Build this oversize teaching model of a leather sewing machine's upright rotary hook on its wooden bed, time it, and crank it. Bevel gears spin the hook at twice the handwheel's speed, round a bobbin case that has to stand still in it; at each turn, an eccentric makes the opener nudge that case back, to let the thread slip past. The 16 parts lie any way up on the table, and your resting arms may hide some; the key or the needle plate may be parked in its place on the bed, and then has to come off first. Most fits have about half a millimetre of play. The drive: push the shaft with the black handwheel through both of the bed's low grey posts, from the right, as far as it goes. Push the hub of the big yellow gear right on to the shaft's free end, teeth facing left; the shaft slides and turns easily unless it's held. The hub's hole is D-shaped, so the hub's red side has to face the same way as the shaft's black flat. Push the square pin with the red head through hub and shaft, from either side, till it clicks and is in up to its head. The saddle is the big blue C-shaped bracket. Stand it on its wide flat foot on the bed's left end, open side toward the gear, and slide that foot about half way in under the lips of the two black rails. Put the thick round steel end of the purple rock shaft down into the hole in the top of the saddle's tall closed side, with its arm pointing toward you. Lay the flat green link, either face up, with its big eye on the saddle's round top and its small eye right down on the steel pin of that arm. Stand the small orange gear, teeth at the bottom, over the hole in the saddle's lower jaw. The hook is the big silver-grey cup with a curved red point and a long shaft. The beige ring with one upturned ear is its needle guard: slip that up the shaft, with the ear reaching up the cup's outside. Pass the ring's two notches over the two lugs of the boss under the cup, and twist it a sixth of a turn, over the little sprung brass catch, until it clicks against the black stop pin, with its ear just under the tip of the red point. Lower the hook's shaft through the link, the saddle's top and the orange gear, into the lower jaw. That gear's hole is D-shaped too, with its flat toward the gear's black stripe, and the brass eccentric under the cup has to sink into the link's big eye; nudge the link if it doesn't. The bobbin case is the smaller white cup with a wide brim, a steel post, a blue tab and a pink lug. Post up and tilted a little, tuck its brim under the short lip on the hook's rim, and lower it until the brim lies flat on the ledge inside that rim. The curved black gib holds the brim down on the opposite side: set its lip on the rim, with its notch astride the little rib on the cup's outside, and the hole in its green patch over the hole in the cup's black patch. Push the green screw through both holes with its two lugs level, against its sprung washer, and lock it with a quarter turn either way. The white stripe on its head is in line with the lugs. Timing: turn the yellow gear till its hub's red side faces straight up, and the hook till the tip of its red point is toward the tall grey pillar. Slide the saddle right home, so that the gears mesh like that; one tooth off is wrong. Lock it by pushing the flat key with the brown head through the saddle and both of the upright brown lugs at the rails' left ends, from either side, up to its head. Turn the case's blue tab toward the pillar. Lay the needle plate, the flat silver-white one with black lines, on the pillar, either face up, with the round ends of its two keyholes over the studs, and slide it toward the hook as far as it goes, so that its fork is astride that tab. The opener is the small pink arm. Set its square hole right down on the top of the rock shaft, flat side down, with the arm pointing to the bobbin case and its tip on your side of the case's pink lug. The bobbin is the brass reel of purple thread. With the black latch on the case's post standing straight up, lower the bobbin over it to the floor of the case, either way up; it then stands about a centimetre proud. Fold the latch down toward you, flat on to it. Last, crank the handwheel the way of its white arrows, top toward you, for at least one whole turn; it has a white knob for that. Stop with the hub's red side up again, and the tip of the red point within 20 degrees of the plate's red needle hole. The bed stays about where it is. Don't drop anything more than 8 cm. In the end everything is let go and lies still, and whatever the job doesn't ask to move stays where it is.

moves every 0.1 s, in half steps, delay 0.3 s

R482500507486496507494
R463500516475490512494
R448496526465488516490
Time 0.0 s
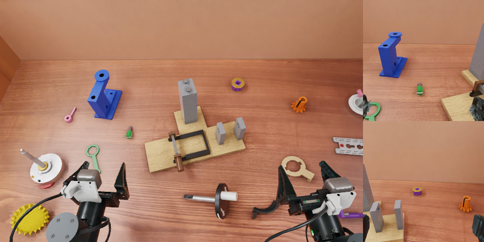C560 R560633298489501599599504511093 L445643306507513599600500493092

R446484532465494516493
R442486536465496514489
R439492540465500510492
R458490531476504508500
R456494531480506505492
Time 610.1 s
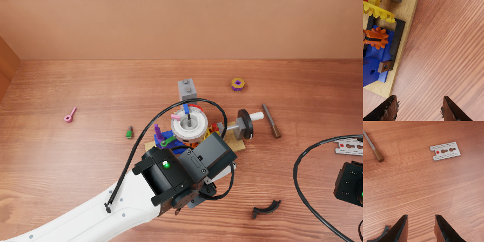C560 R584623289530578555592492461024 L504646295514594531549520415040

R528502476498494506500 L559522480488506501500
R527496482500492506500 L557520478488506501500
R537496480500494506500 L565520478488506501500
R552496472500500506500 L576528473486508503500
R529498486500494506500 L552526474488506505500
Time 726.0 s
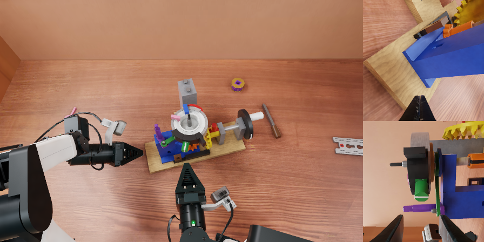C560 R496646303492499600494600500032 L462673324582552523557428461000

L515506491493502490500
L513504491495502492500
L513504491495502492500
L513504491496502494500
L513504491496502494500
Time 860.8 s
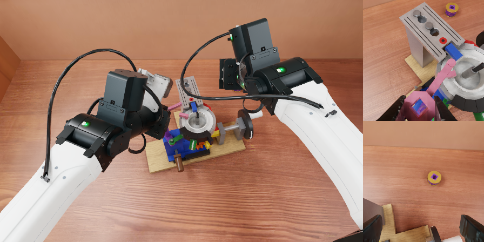C560 R531620357501569572600500499070 L484627332533572562589499454023

L497516488
L497512490
L497510490
L497504488
L497498488
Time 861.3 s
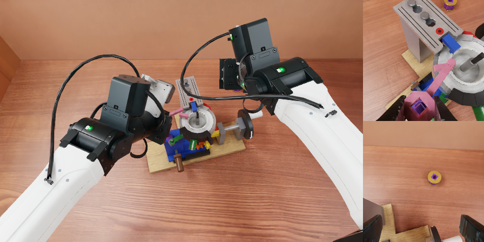C560 R531620357501569572600500499070 L484631331533573560589499454023

L497496490
L497496490
L497496490
L497496490
L497496490
L497496492
L500498496
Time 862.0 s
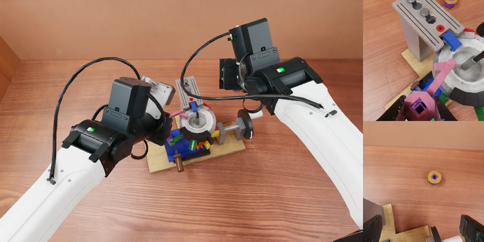C560 R531620357501569572600500499070 L484632331533573560589499454023

hold
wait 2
L498508500500502500490
L496512502502504498490
L496510502
L496508500
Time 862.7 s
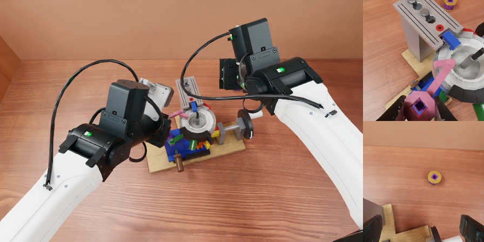C560 R531620357501569572600500499070 L483631330533572561589499454023

L496504500
L496504500
L496506500
L496502502
L496500502
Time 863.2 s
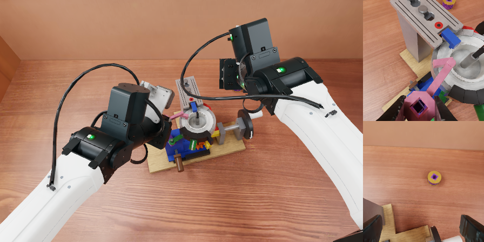C560 R531620357501569572600500499070 L484634330534571561588498453023

L496498502
L496498502
L496498502
L494498502
L496498502
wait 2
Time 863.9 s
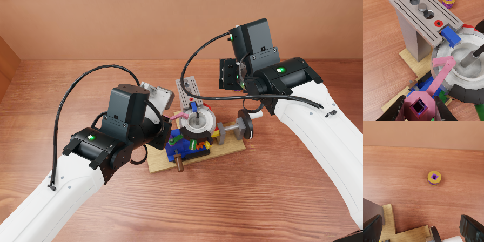C560 R531620357501569572600500499070 L484634330535571561588498453023

hold
L498502500
L498504500498498502490
L498508500
L498510500
L498514500
L498520500
L498518500
L496514498
L498510500
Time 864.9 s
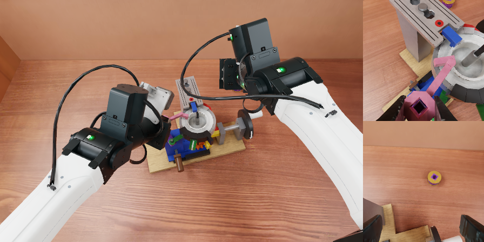C560 R531620357501569572600500499070 L483635330535571561588498452023

L498508500
L498508500
L498508500
L498508500
L498508500
L498508500
L498506502
L498506500
L500504500
L500504500
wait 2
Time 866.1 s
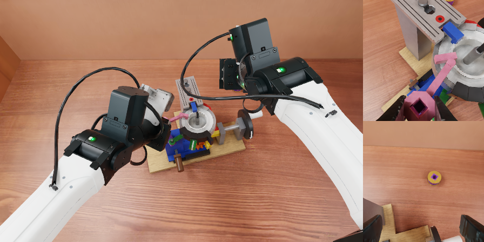C560 R531620357501569572600500499070 L483636330534572561588498452023

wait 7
L500508502
L500516502
L500514500
L500518500
L502516502
L502514500
L500512500
L500506500
L500504500
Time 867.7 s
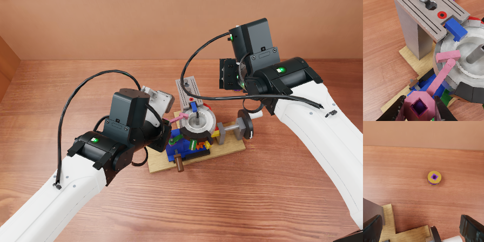C560 R531620357501569572600500499070 L483639330534572561588498452023

L500504500
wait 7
L500500500500500500514
L500500500500500500514
L500500500500500500512
hold
